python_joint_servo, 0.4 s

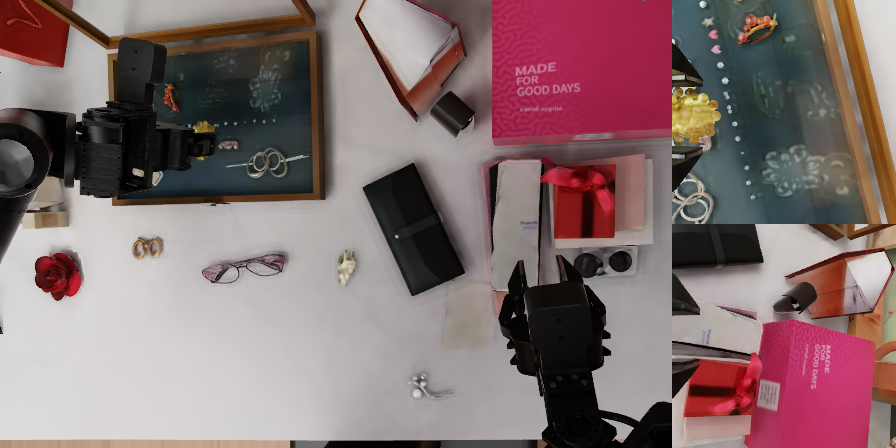R joints 53 -82 15 -141 -66 0 -46, 244 -257 176, 63 11 -76, 17 -99 0, 33. L joints -25 38 -39 -88 93 68 50, 416 216 84, 20 -4 -98, -21 -98 0, 45. Camera 309 -216 876, -2 27 -96, 1 -96 -27
right.servo_j([0.930, -1.439, 0.264, -2.456, -1.146, 0.002, -0.796])
right.gripper.move(0.033)
left.servo_j([-0.432, 0.664, -0.687, -1.529, 1.616, 1.190, 0.872])
left.gripper.move(0.045)

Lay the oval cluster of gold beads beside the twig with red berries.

right.gripper.move(0.032)
left.servo_j([-0.610, 0.505, -0.707, -1.081, 1.473, 1.070, 0.728])
left.gripper.move(0.035)
